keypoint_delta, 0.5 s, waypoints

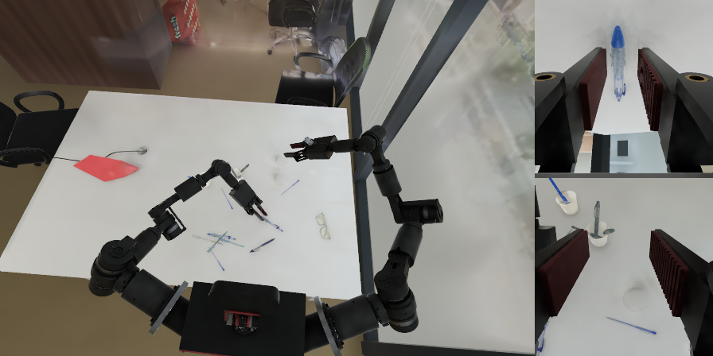R 119 1005 692, -64 67 38, 52 1 86, 47. L 4 1343 522, 57 73 -38, 55 0 83, 24. Camera 1367, 2 88 48, 100 -2 0

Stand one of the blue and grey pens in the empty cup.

R501498502498501496503501503 L500508501503499502498499495
